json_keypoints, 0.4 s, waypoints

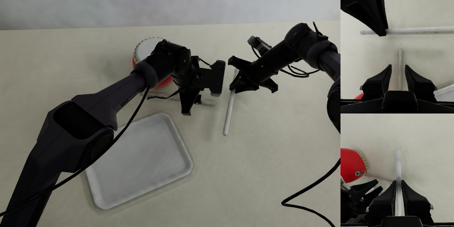R 459 -174 48, 1 50 -87, -22 -84 -49, 12. L 431 -66 44, 15 -36 -92, -96 16 -22, 35. Camera 17 6 706, 47 1 -88, 2 -100 0
{"right": {"points": [457.9, -234.3, 152.4, 462.3, -160.8, 56.3, 455.2, -187.8, 40.6]}, "left": {"points": [413.6, -21.9, 154.2, 404.8, -61.4, 37.9, 457.9, -70.1, 49.9]}}

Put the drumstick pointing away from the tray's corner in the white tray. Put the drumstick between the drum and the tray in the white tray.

{"right": {"points": [458.4, -240.6, 152.2, 463.8, -171.6, 53.7, 459.2, -188.3, 43.7]}, "left": {"points": [424.5, -19.9, 151.6, 406.8, -61.6, 36.9, 461.5, -71.0, 45.7]}}
